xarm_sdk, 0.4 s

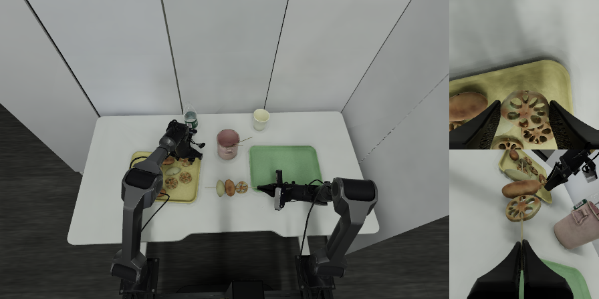R 294 -135 66, 31 87 -40, 81 -2 59, 1. L 435 170 44, 1 0 -100, -32 -95 0, 55. Camera -96 30 1034, 50 -2 -86, -2 -100 2
right.set_servo_cartesian([293.5, -135.5, 66.3, 123.7, -44.7, 135.3])
right.set_gripper_position(8)
left.set_servo_cartesian([435.3, 169.8, 44.4, -180.0, -0.6, -18.7])
left.set_gripper_position(472)

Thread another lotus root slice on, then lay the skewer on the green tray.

right.set_servo_cartesian([293.5, -135.5, 66.2, 123.8, -44.6, 135.4])
right.set_gripper_position(0)
left.set_servo_cartesian([403.0, 163.8, 72.9, -178.2, -3.3, -36.5])
left.set_gripper_position(455)
